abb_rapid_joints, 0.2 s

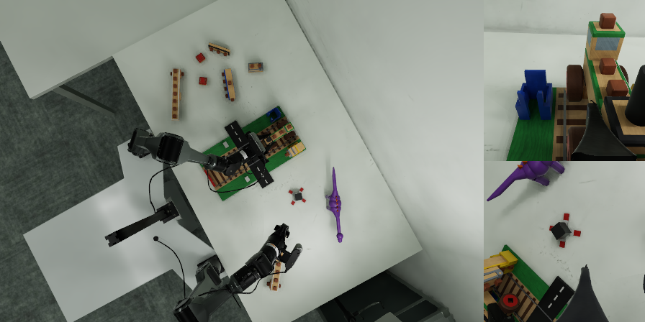R joints 6 76 -59 -1 48 61, 327 -267 196, 50 5 -86, -70 -57 -44, 47. L joints -44 121 -67 -70 -49 41, 466 62 92, 94 7 -34, 7 -100 -1, 31. Camera 294 -5 1331, 2 4 -100, 88 -47 0
T_ROB_R: MoveAbsJ [6.0,75.8,-59.4,-0.7,48.2,60.9], vmax, fine, tool0;
T_ROB_R: g_MoveTo 47.2;
T_ROB_L: MoveAbsJ [-43.9,120.7,-67.2,-69.7,-49.2,40.8], vmax, fine, tool0;
T_ROB_L: g_MoveTo 31.2;

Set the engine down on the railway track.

T_ROB_R: g_MoveTo 47.3;
T_ROB_L: MoveAbsJ [-44.2,120.5,-66.6,-69.1,-49.2,40.4], vmax, fine, tool0;
T_ROB_L: g_MoveTo 0.0;
